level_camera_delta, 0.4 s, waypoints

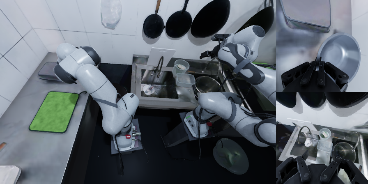R 567 549 711, -7 87 49, 99 -1 15, 88. L -516 891 835, -6 93 35, 14 -34 93, 11. Camera 1274, 7 83 55, 100 -8 0

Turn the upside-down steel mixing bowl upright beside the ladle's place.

L497501498499499501490
